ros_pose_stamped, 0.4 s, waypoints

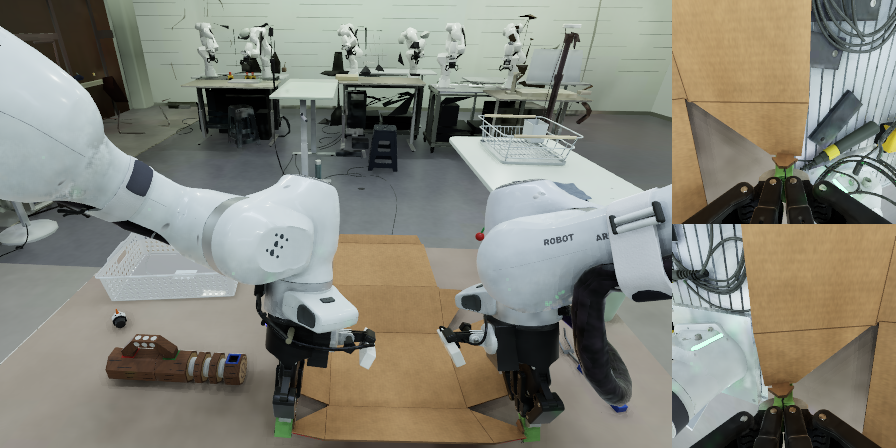R 237 -280 43, -37 -10 -92, 93 2 -37, 0. L 226 61 44, -38 8 -92, -93 -2 38, 0. Camera -99 -21 540, 88 4 -47, 5 -100 1
right_pose: {position: {x: 0.2367, y: -0.2798, z: 0.0433}, orientation: {x: -0.680, y: -0.707, z: 0.167, w: 0.101}}
right_gripper: {position: 0.0002}
left_pose: {position: {x: 0.2256, y: 0.0607, z: 0.0439}, orientation: {x: 0.696, y: -0.690, z: -0.165, w: 0.108}}
left_gripper: {position: 0.0002}

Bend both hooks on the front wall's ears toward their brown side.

right_pose: {position: {x: 0.2409, y: -0.2916, z: 0.0551}, orientation: {x: -0.680, y: -0.707, z: 0.167, w: 0.102}}
left_pose: {position: {x: 0.2295, y: 0.0721, z: 0.0544}, orientation: {x: 0.697, y: -0.689, z: -0.165, w: 0.108}}
left_gripper: {position: 0.0000}
